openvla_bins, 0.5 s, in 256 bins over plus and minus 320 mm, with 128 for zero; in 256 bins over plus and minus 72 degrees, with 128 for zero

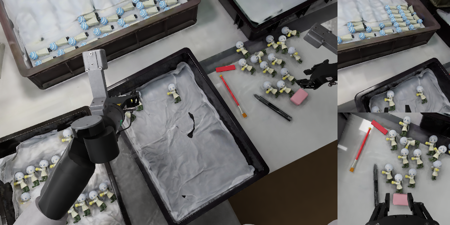R 387 -100 891, -31 2 95, 66 -72 23, 33. L -113 -47 844, 11 -37 92, 98 -13 -17, 32. Camera 961, 0 -30 -95

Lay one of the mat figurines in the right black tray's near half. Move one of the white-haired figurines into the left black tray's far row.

132 130 130 126 130 127 117 133 127 131 123 123 124 115
